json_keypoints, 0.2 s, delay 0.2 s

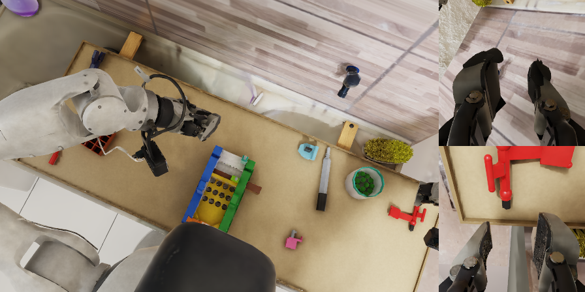R 463 -428 89, 1 0 -100, -7 100 0, 40. L 385 110 259, 34 -65 -68, 48 74 -47, 22. Camera 189 1 1060, 19 8 -98, 40 -91 0
{"right": {"points": [461.7, -428.9, 209.5, 464.8, -458.2, 89.4, 460.7, -398.7, 89.6]}, "left": {"points": [344.1, 188.0, 341.1, 395.1, 125.8, 249.5, 374.7, 94.5, 269.2]}}

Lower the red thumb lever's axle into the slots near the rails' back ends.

{"right": {"points": [460.9, -432.6, 201.1, 463.6, -464.7, 81.9, 459.5, -406.3, 80.4]}, "left": {"points": [344.2, 188.2, 340.9, 395.4, 126.2, 249.2, 374.4, 94.2, 269.3]}}
